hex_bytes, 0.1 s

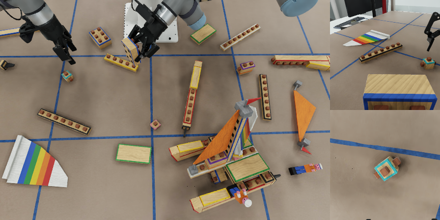R -339 720 553, 28 95 -15, -17 21 96, 82. L -98 685 544, -64 56 -53, -60 7 80, 64. Camera 816, 4 91 41, 100 -5 0

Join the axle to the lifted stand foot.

8428008058068055F8123800800800800800800B7C
